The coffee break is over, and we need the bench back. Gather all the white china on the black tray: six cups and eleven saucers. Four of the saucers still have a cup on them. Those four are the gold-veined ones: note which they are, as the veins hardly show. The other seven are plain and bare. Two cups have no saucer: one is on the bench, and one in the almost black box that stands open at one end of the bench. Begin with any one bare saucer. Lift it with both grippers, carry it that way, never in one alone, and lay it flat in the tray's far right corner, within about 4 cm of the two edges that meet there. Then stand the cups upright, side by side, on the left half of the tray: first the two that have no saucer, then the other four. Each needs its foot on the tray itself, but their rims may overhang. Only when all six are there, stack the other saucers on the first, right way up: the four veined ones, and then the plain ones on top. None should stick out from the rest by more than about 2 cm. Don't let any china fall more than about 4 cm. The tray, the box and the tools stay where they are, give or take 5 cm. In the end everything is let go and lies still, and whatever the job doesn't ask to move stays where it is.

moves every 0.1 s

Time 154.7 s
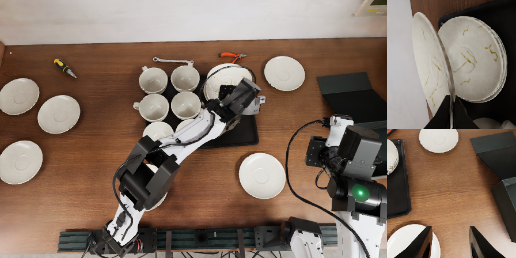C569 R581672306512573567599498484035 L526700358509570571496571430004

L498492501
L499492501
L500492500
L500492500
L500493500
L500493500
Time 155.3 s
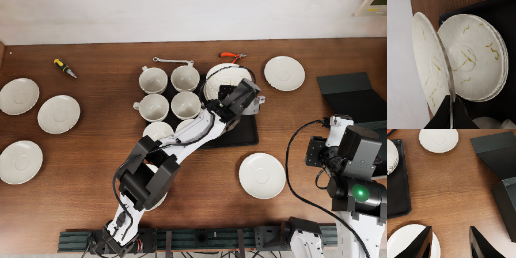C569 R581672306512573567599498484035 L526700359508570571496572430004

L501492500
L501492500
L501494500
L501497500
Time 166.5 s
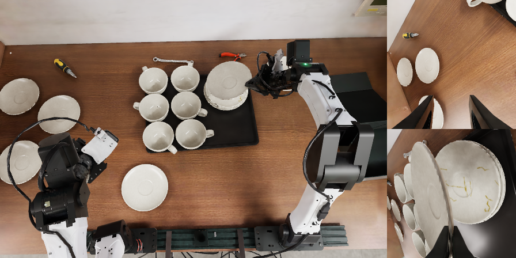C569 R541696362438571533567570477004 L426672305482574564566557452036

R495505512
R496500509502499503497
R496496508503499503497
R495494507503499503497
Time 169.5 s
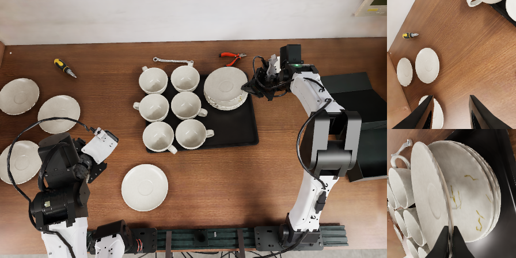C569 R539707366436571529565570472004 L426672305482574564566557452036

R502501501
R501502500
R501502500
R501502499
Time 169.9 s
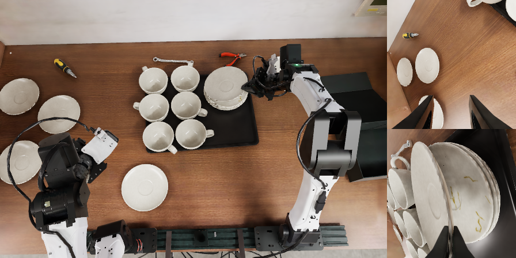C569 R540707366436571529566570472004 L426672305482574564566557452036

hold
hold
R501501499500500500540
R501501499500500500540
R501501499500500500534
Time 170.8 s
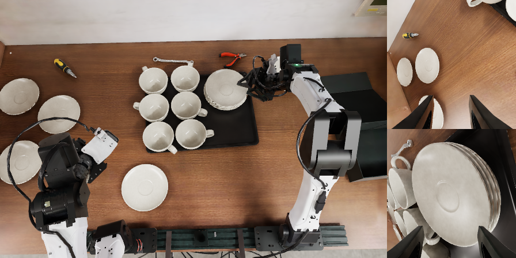C569 R540707366436571529566570473052 L426672305482574564566557452036

hold
R505486499502500500500
R509470500504500500500
R517462496505500500500
R528454497506501500500
R541478497503505501500
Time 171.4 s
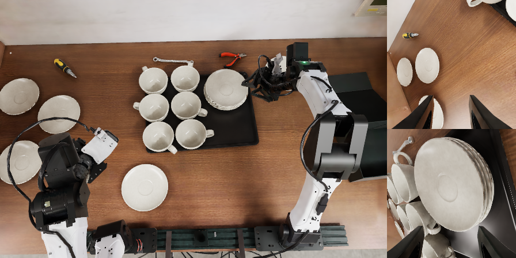C569 R544702363436571528565570472052 L426672305482574564566557452036

R548509497499508503500
R562522499499512505485
R574526502500516507485
R583529506501519508483
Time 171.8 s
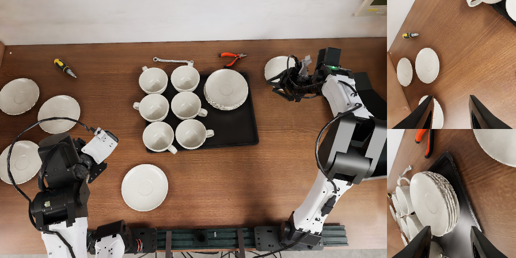C569 R567705366439567542558574466035 L426672305482574564566557452036

R585532505501520509490
R576529506502518509495
R568523507503517508500
R551518506502513507500
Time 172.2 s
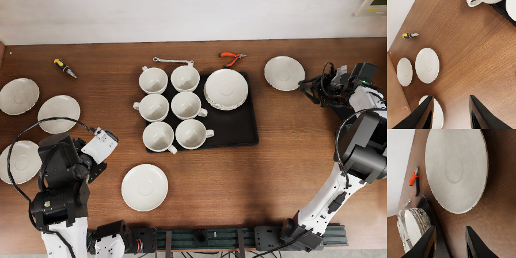C569 R594713370446560559546580461029 L426672305482574564566557452036

R540513505500510507500
R520513511500506505500
R506515517500504504500
R495517515498503504500
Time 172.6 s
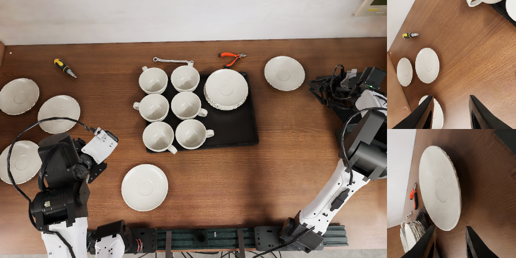C569 R602716372448557563542582461029 L426672305482574564566557452036

R491518510496503504500
R490512506496502504500
R494508504497501503500
R498508501497502502500
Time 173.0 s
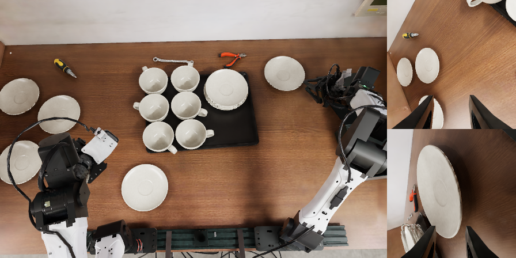C569 R599719375447557563540582460029 L426672305482574564566557452036

R500507501497502502500
R500506501497502502500
R500507500497501502500
R500506500
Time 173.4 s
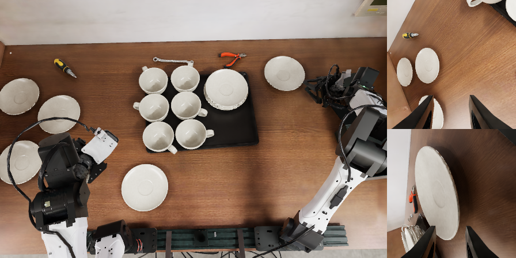C569 R599720375447557563539582458029 L426672305482574564566557452036

R500503500
hold
hold
hold
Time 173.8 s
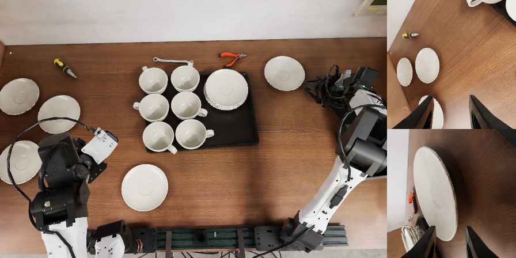C569 R599720375447557563538582457029 L426672305482574564566557452036

hold
hold
R497505502
R495510503
R489514509
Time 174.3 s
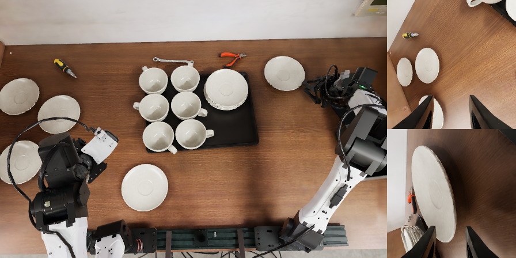C569 R599722376447557563538582457029 L426672305482574564566557452036

R485516513
R485511512
R488505511
R497499509
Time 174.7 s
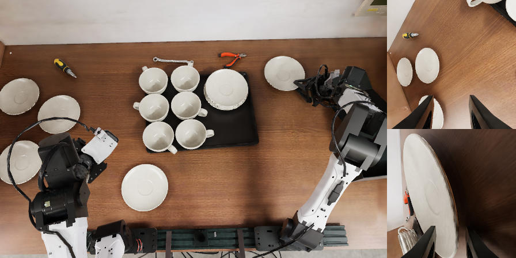C569 R593725379445557561537582457029 L426672305482574564566557452036

R502497507
R504499504
R503500502
R503501502
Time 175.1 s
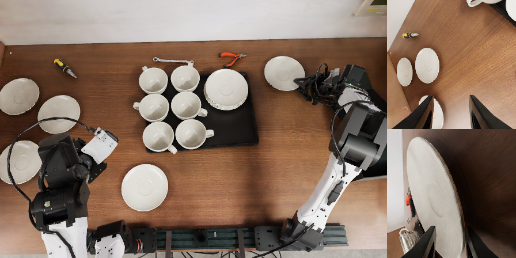C569 R593725380446557562537582457029 L426672305482574564566557452036

R503501502
R502501501
hold
hold
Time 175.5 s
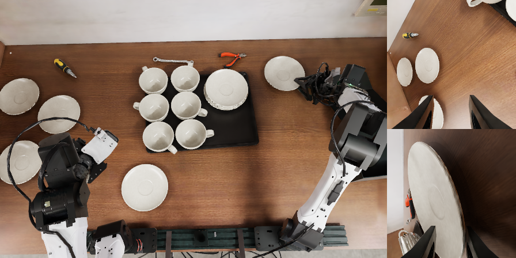C569 R594725380447557563538582457029 L426672305482574564566557452036

hold
hold
hold
R500501499500500500472
R500501499500500500472
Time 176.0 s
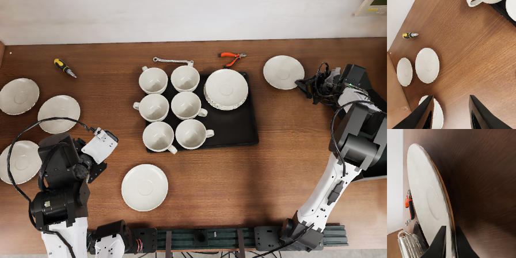C569 R594725381447557563538582457006 L426672305482574564566557452036

R499500499500500500492
R499501498
R499501498
R499501498
R501484501501500499497
R502466505504500498497
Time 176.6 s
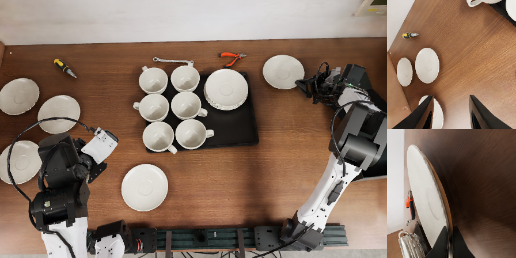C569 R594725381447557563538582457004 L426672305482574564566557452036

R499448504504499498497
R496431504504498497497
R491417506507495495497
R486405509512492493497
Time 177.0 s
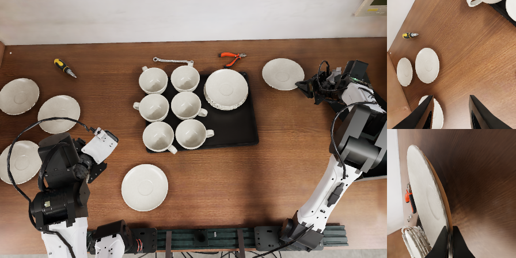C569 R592721377447563557536577448004 L426672305482574564566557452036

R464413501512488493497
R445429490509485494497
R425442483507483494497
R415453478506482494497
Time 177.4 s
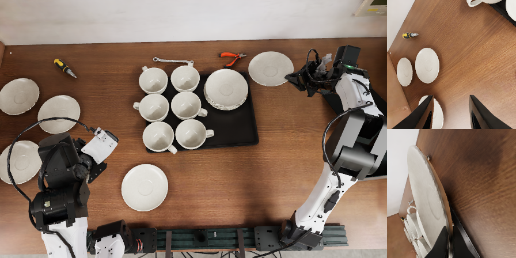C569 R574704373443566549549575456004 L426672305482574564566557452036

R416459478505483494497
R421460479506485494497
R435461482506489495497
R445464484506492497497
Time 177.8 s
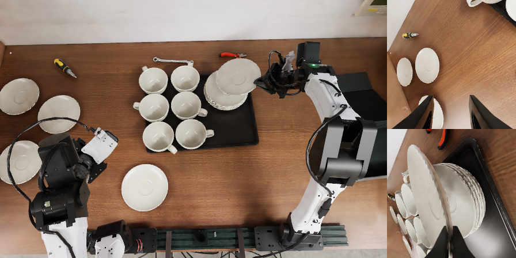C569 R547700366440570538562571466004 L426672305482574564566557452036

R461472489506496499497
R473479493505498500497
R487484497505500501497
R497486501505501502497
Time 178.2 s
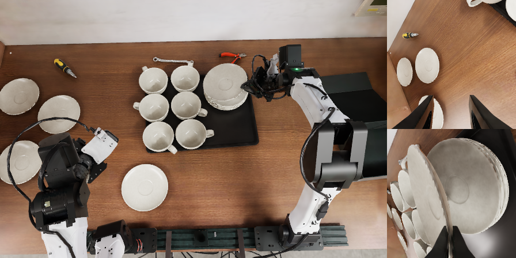C569 R538702363440572535565569468004 L426672305482574564566557452036

R500482502506501502497
R499477502506501503497
R498476502506500503497
R498474503506500503497
